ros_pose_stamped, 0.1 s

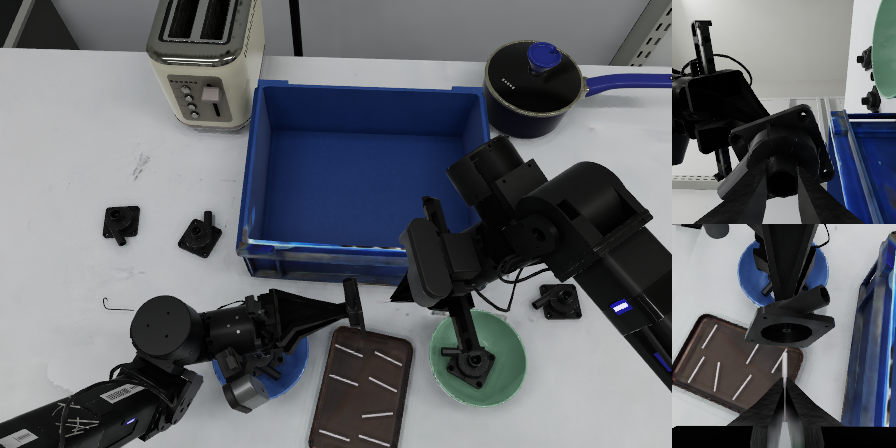R 238 -37 196, -11 59 -80, 98 18 -1, 2. L 225 42 172, 18 -98 8, 5 -7 -100, 17. Camera 41 32 776, 44 1 -90, 3 -100 0
right_pose: {position: {x: 0.2383, y: -0.0367, z: 0.1957}, orientation: {x: -0.609, y: -0.728, z: -0.199, w: 0.244}}
right_gripper: {position: 0.0016}
left_pose: {position: {x: 0.2246, y: 0.0417, z: 0.1724}, orientation: {x: -0.050, y: 0.678, z: -0.729, w: 0.080}}
left_gripper: {position: 0.0167}

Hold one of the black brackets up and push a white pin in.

right_pose: {position: {x: 0.2385, y: -0.0330, z: 0.2013}, orientation: {x: -0.587, y: -0.712, z: -0.242, w: 0.302}}
right_gripper: {position: 0.0000}
left_pose: {position: {x: 0.2246, y: 0.0415, z: 0.1734}, orientation: {x: -0.116, y: 0.666, z: -0.737, w: 0.007}}
left_gripper: {position: 0.0000}
